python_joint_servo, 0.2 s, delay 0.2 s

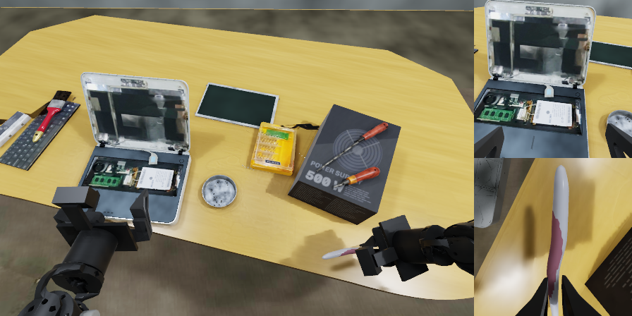R joints -28 -65 69 119 11 -31 46, 367 -177 66, 13 29 -95, 95 24 20, 12. L joints -31 7 12 -128 11 31 6, 439 314 191, 92 -2 -39, 0 -100 4, 89. Camera 274 111 627, 49 -2 -87, -1 -100 2
right.servo_j([-0.484, -1.130, 1.207, 2.085, 0.197, -0.537, 0.800])
right.gripper.move(0.012)
left.servo_j([-0.539, 0.115, 0.211, -2.234, 0.198, 0.547, 0.112])
left.gripper.move(0.089)

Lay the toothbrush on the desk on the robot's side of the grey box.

right.servo_j([-0.449, -1.097, 1.215, 2.032, 0.190, -0.550, 0.752])
right.gripper.move(0.000)
